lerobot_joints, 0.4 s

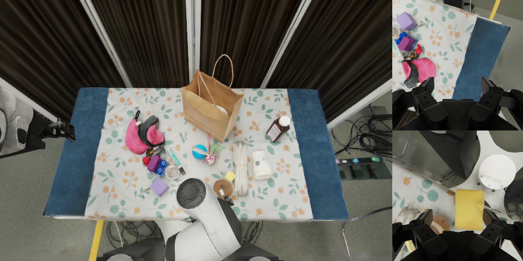R joints 5 -21 42 -170 14 140 141, 211 -90 91, -11 -22 -97, -45 88 -15, 85. L joints 6 -24 12 -140 5 117 134, 398 379 310, 0 0 -100, -27 96 0, 80. Camera 195 -40 882, 39 2 -92, 1 -100 -2
{"right_j1.pos": 5.2, "right_j2.pos": -20.6, "right_j3.pos": 42.1, "right_j4.pos": -169.7, "right_j5.pos": 13.8, "right_j6.pos": 140.0, "right_j7.pos": 140.7, "right_grip.pos": 100, "left_j1.pos": 5.6, "left_j2.pos": -23.9, "left_j3.pos": 11.6, "left_j4.pos": -140.2, "left_j5.pos": 5.0, "left_j6.pos": 116.8, "left_j7.pos": 133.6, "left_grip.pos": 94}

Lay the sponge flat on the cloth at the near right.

{"right_j1.pos": 6.3, "right_j2.pos": -16.6, "right_j3.pos": 42.6, "right_j4.pos": -169.2, "right_j5.pos": 16.3, "right_j6.pos": 142.1, "right_j7.pos": 141.3, "right_grip.pos": 100, "left_j1.pos": 5.6, "left_j2.pos": -23.9, "left_j3.pos": 11.6, "left_j4.pos": -140.2, "left_j5.pos": 5.0, "left_j6.pos": 116.8, "left_j7.pos": 133.6, "left_grip.pos": 94}
